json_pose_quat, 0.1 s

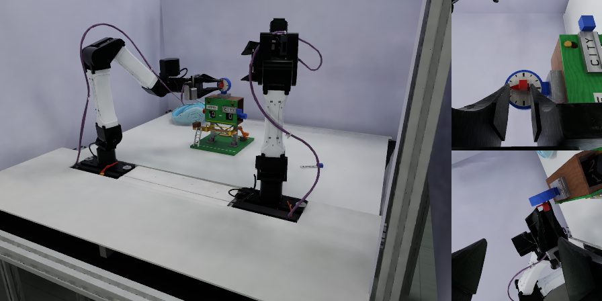R 342 -75 331, 61 69 -40, -40 -17 -90, 90. L 351 39 256, 25 -97 1, 1 -1 -100, 25. Camera -878 -591 513, 84 41 -36, 44 -90 0
{"right": {"position": [0.342, -0.075, 0.331], "rotation": [0.528, -0.751, 0.369, -0.144], "gripper": 0.090}, "left": {"position": [0.351, 0.039, 0.256], "rotation": [0.091, -0.087, 0.698, -0.705], "gripper": 0.025}}

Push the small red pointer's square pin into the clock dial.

{"right": {"rotation": [0.528, -0.751, 0.370, -0.144]}, "left": {"position": [0.355, 0.038, 0.256], "rotation": [0.089, -0.089, 0.697, -0.706], "gripper": 0.000}}
